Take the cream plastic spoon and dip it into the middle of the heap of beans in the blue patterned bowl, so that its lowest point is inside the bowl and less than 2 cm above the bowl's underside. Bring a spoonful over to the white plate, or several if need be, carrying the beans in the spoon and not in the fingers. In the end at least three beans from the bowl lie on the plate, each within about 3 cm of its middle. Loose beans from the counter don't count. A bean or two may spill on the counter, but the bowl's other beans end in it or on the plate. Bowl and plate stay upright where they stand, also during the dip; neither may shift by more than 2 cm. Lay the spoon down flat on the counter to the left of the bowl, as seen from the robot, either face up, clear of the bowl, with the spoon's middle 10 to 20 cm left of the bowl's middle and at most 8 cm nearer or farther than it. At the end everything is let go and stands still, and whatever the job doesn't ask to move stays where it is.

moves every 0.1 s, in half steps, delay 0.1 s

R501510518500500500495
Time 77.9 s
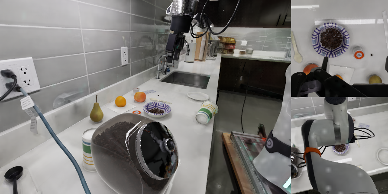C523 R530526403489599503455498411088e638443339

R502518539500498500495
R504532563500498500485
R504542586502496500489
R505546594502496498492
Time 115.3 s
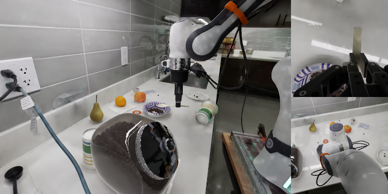C523 R541576401507600500481501402012e623442358

R446530434498508510490
R444538434501508508490
R463534455499508504490
R467550464502508502490
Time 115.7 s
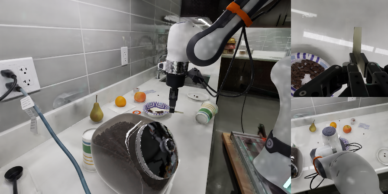C523 R532578391500600500478500402012e620442357

R472560473502506502490
R474566475502506502490
R481568481
R487564490
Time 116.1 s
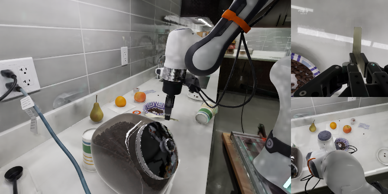C523 R527584385495600500475499403012e613442355

R492556499
R495548503
R497542508
R498538510
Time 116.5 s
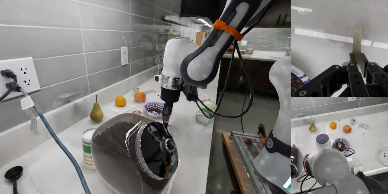C523 R525590383495600500473499404012e605443352

R498536510
R500532512
R500530512
R500528512
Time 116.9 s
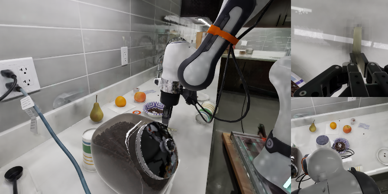C523 R525593383495600500473499404012e601444351

R498524512
R498520512
R498516512
R498514514
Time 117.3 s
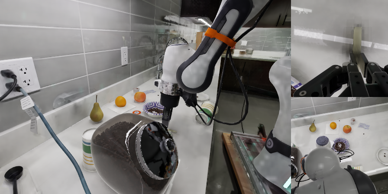C523 R526595382496600500473499404012e598444350

R498514514
R498512512
R500510510
R501506506
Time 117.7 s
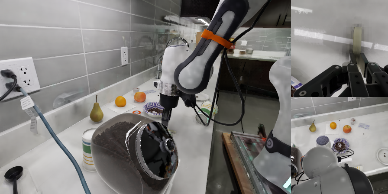C523 R525596383496600501474500403012e596445349

R501502504
hold
R504498499
R505498497
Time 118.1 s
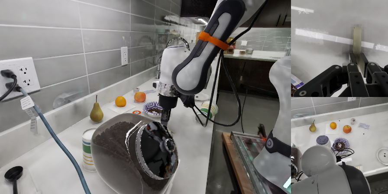C523 R525596384497600501475500403012e594445349

R505498497
R505498495
R505498495
R505498495
R505498495
R505498495
R505498495
R503498494
R503498496
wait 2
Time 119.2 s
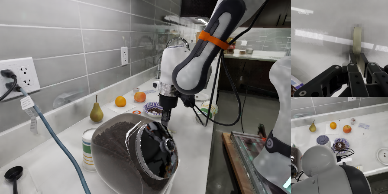C523 R525596384497600501475500403012e595445349

hold
R500500500502502502525
R498500502502502502525
R498500502502502502524
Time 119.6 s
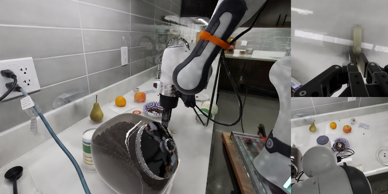C523 R526596384498600500475500403017e595445349

R495498503502502502515
R495498503502502502505
R495498503
R497500504
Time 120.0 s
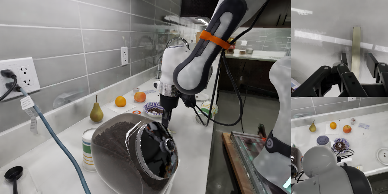C523 R526596384497600500474499403036e595445349

hold
hold
hold
hold
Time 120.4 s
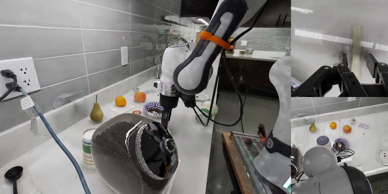C523 R525596384496600501474500404036e596445349

hold
R500492502
R500484502
R500462502
R502444500
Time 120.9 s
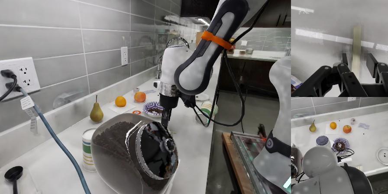C523 R525596384496600502474501403036e597444350

R507422497496500499507
R511408494494500499507
R519392493494502499528
R528380492494502499522
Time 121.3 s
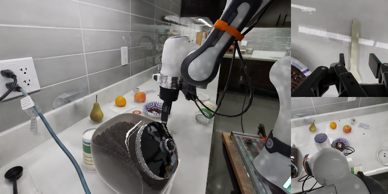C523 R525587384496600503475502403045e608443353

R532378489496502499540
R535382485496500499532
R529416486496500497523
R522450489496500497514
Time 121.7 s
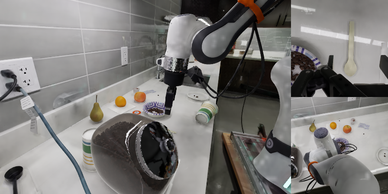C523 R528571384495600502474501403079e626442356

R515478492
R511496494
R509502493501500494500
R509502495501500494500
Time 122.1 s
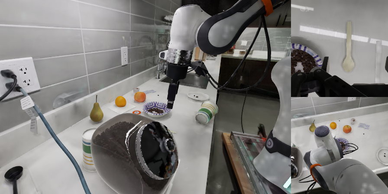C523 R529566383494600501474499403088e633443356

R507500497
R504500501
hold
hold
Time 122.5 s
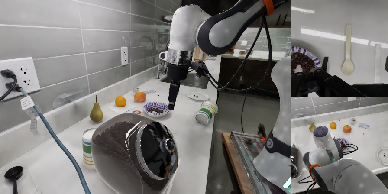C523 R530566382496600501474500403088e633443356

hold
hold
hold
hold
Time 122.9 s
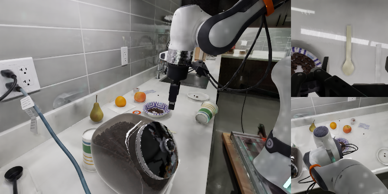C523 R530567383496600501474500404088e633443356

hold
hold
hold
hold
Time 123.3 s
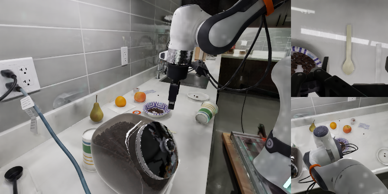C523 R530566383496600501474500404088e633443356

hold
hold
hold
hold
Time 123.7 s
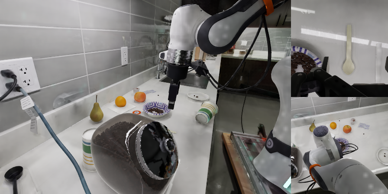C523 R530566383496600501474500404088e633443356

done
